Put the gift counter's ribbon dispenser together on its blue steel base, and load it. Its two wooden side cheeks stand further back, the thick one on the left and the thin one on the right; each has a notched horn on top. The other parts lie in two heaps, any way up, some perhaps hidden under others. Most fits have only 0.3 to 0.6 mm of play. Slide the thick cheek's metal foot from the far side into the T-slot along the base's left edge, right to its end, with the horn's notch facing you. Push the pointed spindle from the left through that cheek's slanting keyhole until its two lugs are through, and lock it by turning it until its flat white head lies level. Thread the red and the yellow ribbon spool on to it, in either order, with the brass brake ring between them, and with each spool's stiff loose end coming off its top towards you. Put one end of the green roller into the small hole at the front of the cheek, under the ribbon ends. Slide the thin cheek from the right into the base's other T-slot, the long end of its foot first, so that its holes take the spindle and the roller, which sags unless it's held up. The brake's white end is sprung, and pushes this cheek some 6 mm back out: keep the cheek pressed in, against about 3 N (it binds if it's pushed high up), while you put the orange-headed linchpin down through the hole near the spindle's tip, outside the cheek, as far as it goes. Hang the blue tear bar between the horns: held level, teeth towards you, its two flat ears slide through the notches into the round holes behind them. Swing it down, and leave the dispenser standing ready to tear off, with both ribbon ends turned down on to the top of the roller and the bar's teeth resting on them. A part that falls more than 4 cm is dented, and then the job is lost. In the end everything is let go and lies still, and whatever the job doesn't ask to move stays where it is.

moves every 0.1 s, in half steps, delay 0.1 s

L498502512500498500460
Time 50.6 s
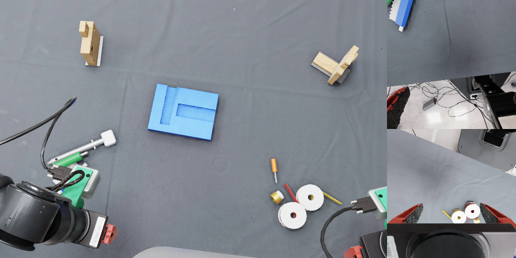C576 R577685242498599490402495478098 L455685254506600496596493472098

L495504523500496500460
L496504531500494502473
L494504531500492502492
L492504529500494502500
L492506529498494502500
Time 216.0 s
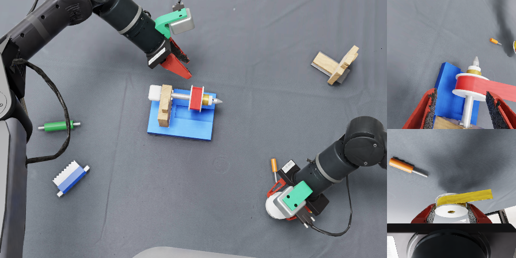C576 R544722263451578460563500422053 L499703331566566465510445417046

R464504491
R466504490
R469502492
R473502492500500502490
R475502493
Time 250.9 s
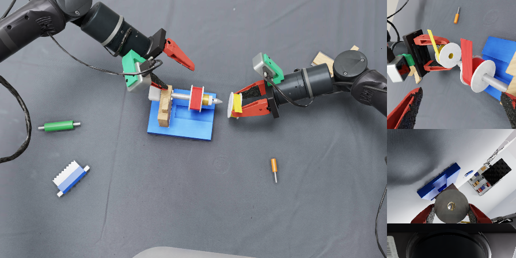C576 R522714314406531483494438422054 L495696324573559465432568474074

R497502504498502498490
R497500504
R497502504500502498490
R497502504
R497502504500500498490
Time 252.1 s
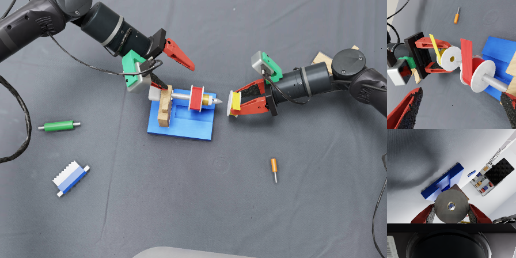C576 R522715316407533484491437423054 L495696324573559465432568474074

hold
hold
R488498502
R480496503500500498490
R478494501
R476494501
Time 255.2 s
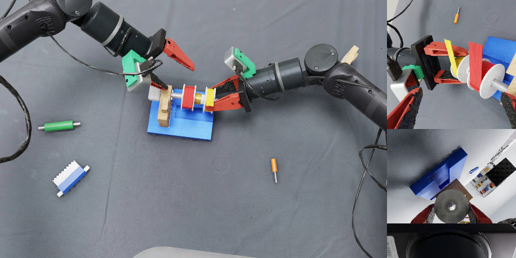C576 R509714317407534483491437423054 L495696324573559465432568474074

R496498501
R496500501
hold
hold
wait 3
R500500500500500500523 L498488500497494508500
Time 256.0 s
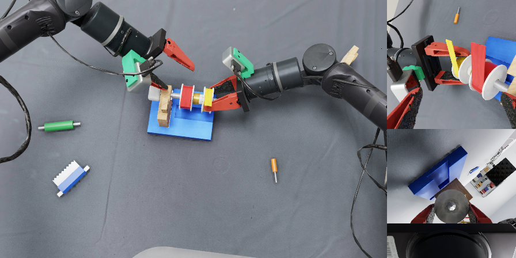C576 R508714317407534483491437423054 L495696324573559465432568474074

R500500500500500500523 L496478499494488517500
R500500500500500500519 L494466501496488519500
L490464503495484521500
L492468497493478523500
R515496504 L497478496496484517500
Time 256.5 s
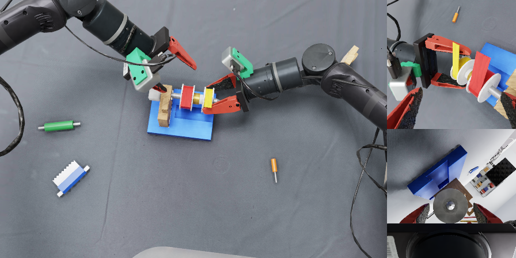C576 R508714317407534483491437423075 L496692323566567467426553460074

R525494505 L496484499499490510500
R531490506 L494492503499488508500
R537492507 L496492501499490506500
R539492505 L496492501499490508500
R529494504 L498492502499492506500
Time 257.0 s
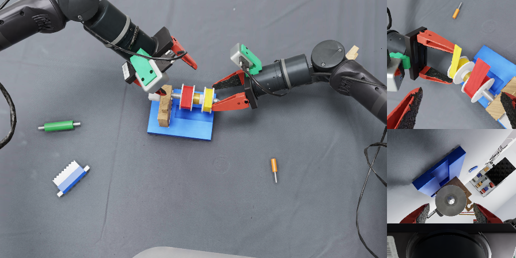C576 R512712319407534483491437423075 L495691321563573471426544450074

R529494504501500496522 L500492502501492504500
R531490504503498494522 L498494502501490504500
R535488505505498491512 L498494500499490504500
R537488507507498491500 L496494501499490506500
R535490505507498491500 L498492500499490506500
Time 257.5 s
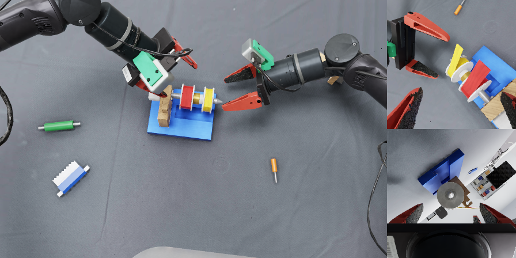C576 R518709320409537483490439422097 L495690321561575474428539443074

R535490505505498491500 L498492500499492504500
R531492504505498491500 L498492502501492504500
R531492504505498491500 L498494500501492504500
R531490504505500491500 L498494500501492504500
R535488505507500491500 L498494500501490504500
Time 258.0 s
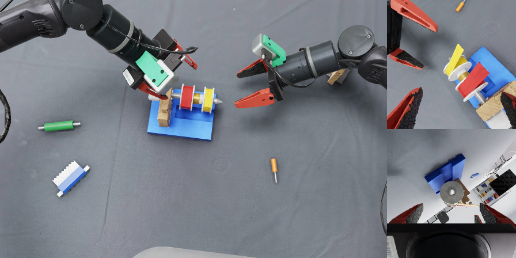C576 R525707321412544483487443419097 L495690320559577477431534436074

R535488507507500491500 L498494500500490502500
R535490507507500489500 L498492500498490502500
R535490505507498489500 L496494501499490504500
R535488505507498491500 L498494500501490504500
R535488507507500491500 L498494500500490502500
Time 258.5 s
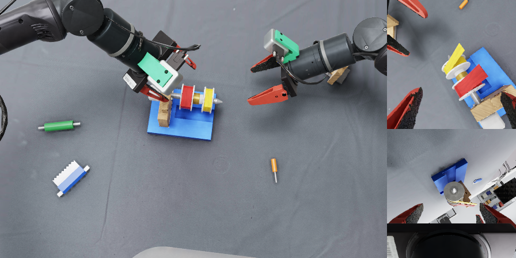C576 R531704322416552485484449416097 L495690319558579480436529429074

R535488505507500489500 L498494500498490502500
R535488505507502489500 L496494501498490502500
R535488505507502491500 L498494498500490502500
R535488505507500491500 L498494498500490502500
R535488505507500489500 L498494498498490502500
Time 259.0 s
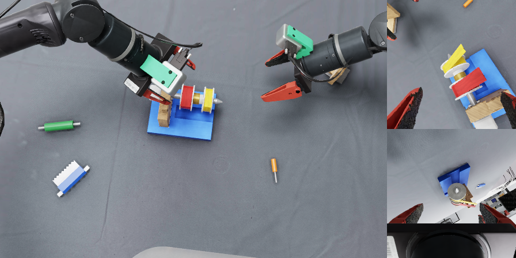C576 R538701323420559488480455413097 L495690318558580483441526423074

R533488506507500491500 L498494500498490502500
R535490503507502491500 L500494500500490502500
R537494505507502489500 L500494500500490502500
R537492505507502489500 L498494498498490502500
R535492505507504491500 L498494498498490502500
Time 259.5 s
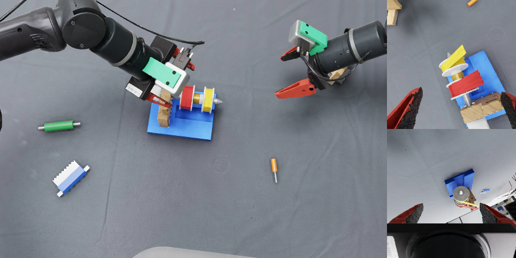C576 R545698325425566492476462411097 L496690317557581486448522417074

R537492505507504491500 L498494498500490502500
R539494505507502489500 L500494498500488500500
R533494506505502491500 L498494500500490500500
R531496504505504491500 L496496499498490500500
R535500503505504489500 L498498498498488500500
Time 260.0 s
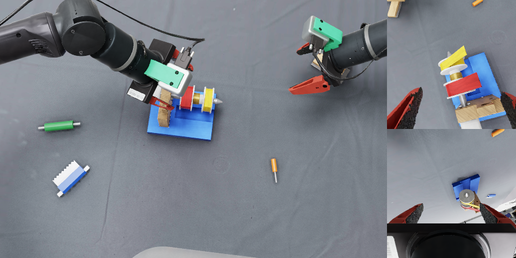C576 R552696326430571497472468410097 L496690317557582489456518412074

R537498505505504489500 L499498496498488500500
R537498507505506491500 L499498494498490500500
R537498505505506491500 L497498494498490500500
R539500505505506489500 L497498496498488500500
R527498502503502494500 L498498498500492500500
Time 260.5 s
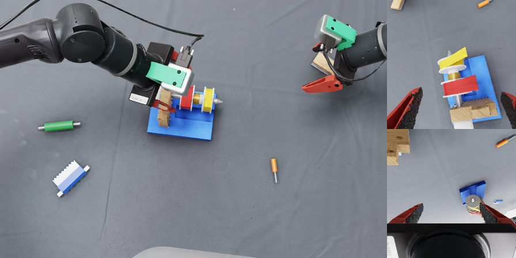C576 R559696327436577502466474410097 L496689316557582492465515408074

R525500503503502494500 L500498498500494500500
R529504504503506492500 L499500496498490498500
R535506505505506489500 L499498496498490498500
R537506505505506491500 L497500494496490501500
R537504505505506491500 L497500496496490501500
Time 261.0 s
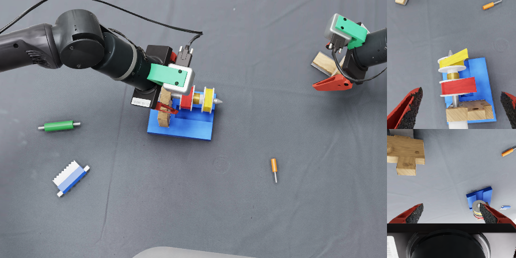C576 R565696329441581507461479410097 L496689315557582495473513405074

R537504505505508491500 L499498494498490498500
R535504505503506492500 L499498494498490498500
R535506503503506492500 L497500494498490498500
R535506503503506490500 L497500496498490498500
R539506505505508489500 L497500496498490498500
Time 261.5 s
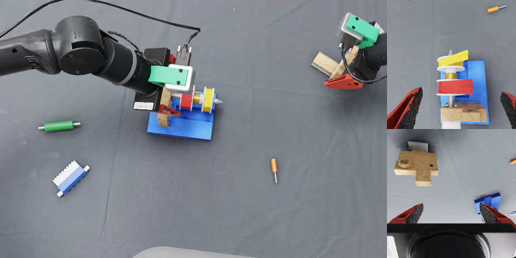C576 R573698330448584512455485412097 L496689314557582497482510402074

R537504505505508491500 L497498496498490498500
R537506503503506492500 L499498494498490498500
R537506505503506492500 L499500494496490499500
R535506505505508491500 L499500494496490499500
R537506503505508491500 L499500494498490498500
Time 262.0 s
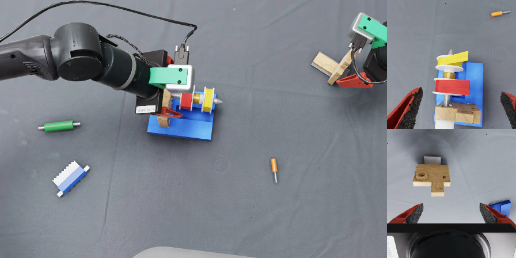C576 R580699332455587518450491414097 L496689313558581500491506401074

R537508503503508492500 L499498494497490496500
R537508503503508492500 L497498494496488497500
R535510503503508492500 L497500496496488499500
R536510501503508492500 L497500494496488499500
R534510501503506492500 L499498494496490497500
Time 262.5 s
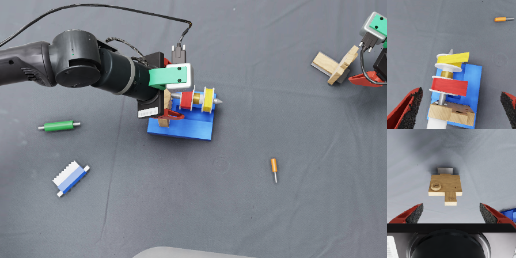C576 R588700333462590523444498417097 L496689312559581503501503400074

R526508500503504494500 L499498496498494498500
R514506498 L499498494493482495500
R505506495 L500498488489470493500
R503506496 L498500484487468492500
R503506496 L498500484485470490500
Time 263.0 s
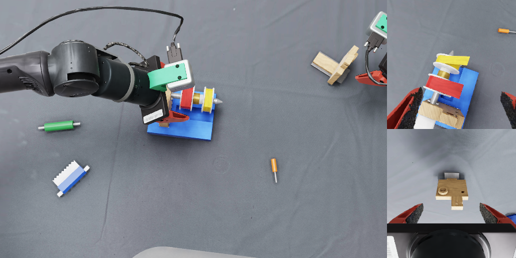C576 R591700334466590526442501419097 L497689311561579508519495402074

R505506495 L496500484485470490500
R504504497 L496500486485468490500
L498500484484468488500
L498500484484470488500
L498500484482472486500
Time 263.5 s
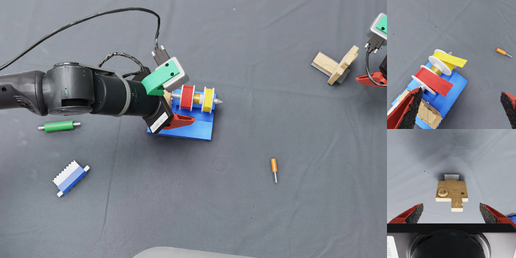C576 R591701333466590526442501419097 L497689308565575515545478414074

L498500486482472486500
L498502486480472487500
L498502486480472487500
L498502486480472487500
L498502486480474485500
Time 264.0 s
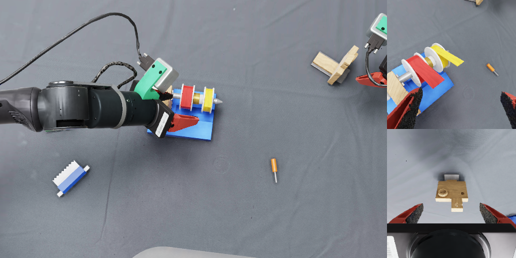C576 R591701333466590526442501419097 L497689306569570519562457435074

L498502486480474485500
L496502488480474485500
L498502486478474485500
L498502488478474485500
L498502488478476485500
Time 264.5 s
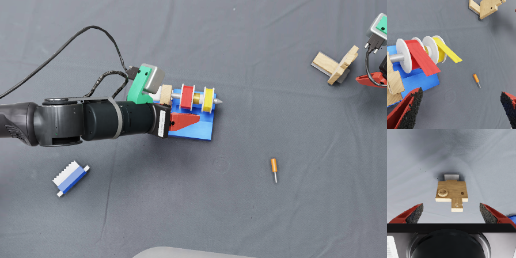C576 R591701333466590526442501419097 L497689304572565524568438462074

L498504486478476483500
L498504488478476483500
L498504486476478483500
L498504488476478483500
L496504488476478485500
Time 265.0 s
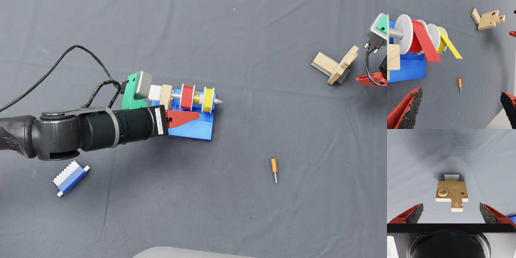C576 R591701333466590526442501419097 L498690302576559527563423492074

L498504488476478485500
L498502488476478483500
L500508484476480483500
L500514482478484485500
L500522482481488491500
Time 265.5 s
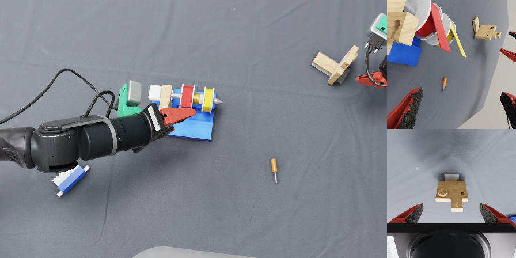C576 R591701333466590526442501419097 L498692300578555530551417522074

L502528484483490494500
L502530488483490494500
L502530488483492494500
L503530492485492496500
L503528494487492496500
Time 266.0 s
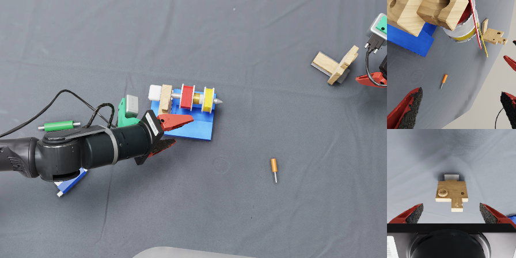C576 R591701333466590526442501419097 L497698298578555529543419539074

L503526496489492495500
L501524496490494497500
L501520496492496497500
L503518496492494497500
L503512496494496497500
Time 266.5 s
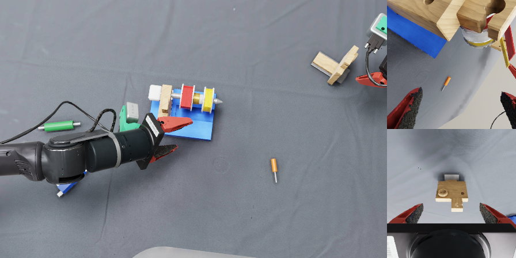C576 R591701333466590526442501419097 L497704297578556529538422549074

L503512496494498499500
L500512500494496499500
L502512498494496499500
L502512498496496499500
L502512498
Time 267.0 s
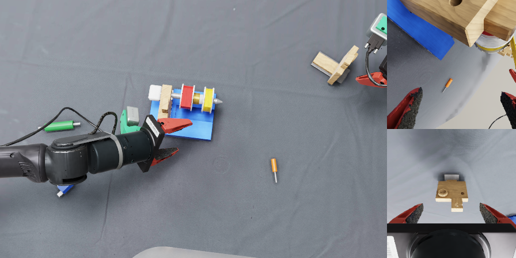C576 R591701333466590526442501419097 L498707297577557529536424554074

L502510498496498499500
L502508500
L504506499496498497500
L502506498
L502506498498498498500
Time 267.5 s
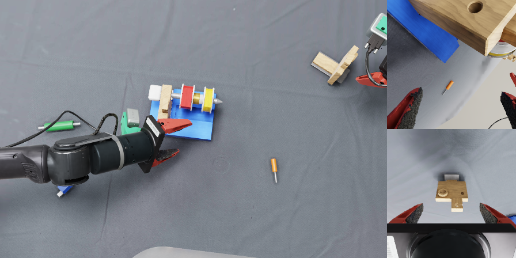C576 R591701333466590526442501419097 L498709297577557529534425557074

L502506498
L502506498498498498500
L502504500
L502504500498498500500
L502504500
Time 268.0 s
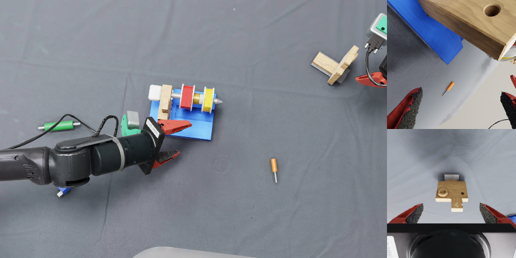C576 R591701333466590526442501419097 L498711297577557529533426559074

L502504498498500498500
L500506500
L500504500498498498500
L502504498
L504504497498498498500
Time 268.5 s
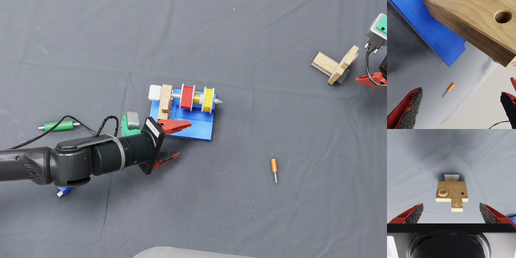C576 R591701333466590526442501419097 L497712297577557529532427561074

L502504498
hold
hold
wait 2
R496510503
R491522505
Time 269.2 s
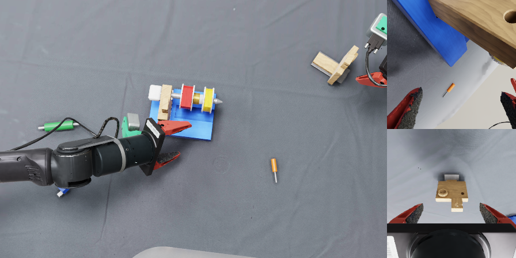C576 R592701333466590526442501419097 L498713297577557529531428562074

R487530508
R483530508
R483528508
R483528508
R485524506
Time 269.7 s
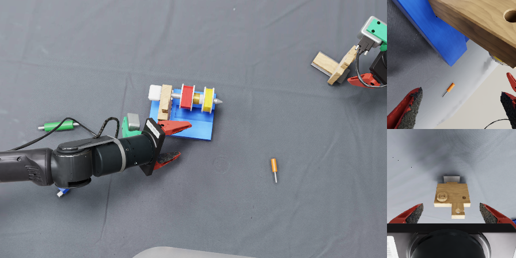C576 R589707335466590526441501419097 L498712297577557529531428562074

R485524506
R487526508
R487528508
R487526506
R487524506
